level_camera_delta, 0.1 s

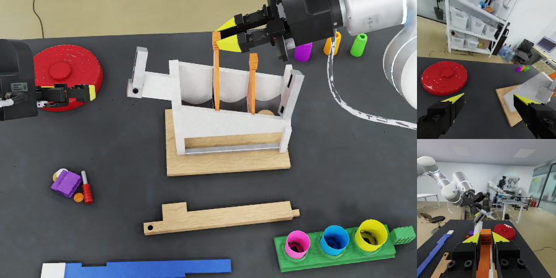R 27 562 529, -95 32 -6, -8 -3 100, 17. L -240 658 493, 47 67 58, 88 -38 -27, 85. Camera 842, 0 85 52, 100 0 0

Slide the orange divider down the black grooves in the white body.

R499505500500500499484
